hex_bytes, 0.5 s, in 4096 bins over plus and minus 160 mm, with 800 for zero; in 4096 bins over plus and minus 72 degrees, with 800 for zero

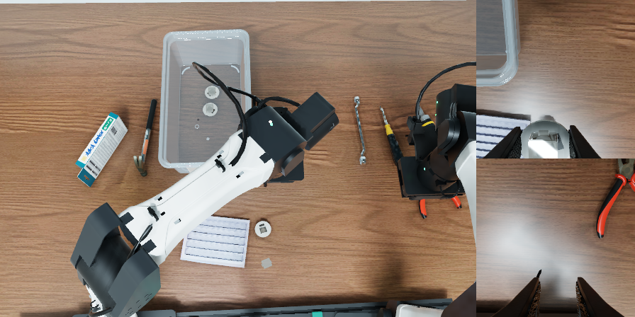R 296 784 219, -1 100 -2, 100 1 3, 25. L 32 767 260, -2 98 22, 100 2 2, 32. Camera 926, -3 94 34, 100 3 0

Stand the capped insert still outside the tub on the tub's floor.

800800800800800800BF8C2345F9438117F07DDB70
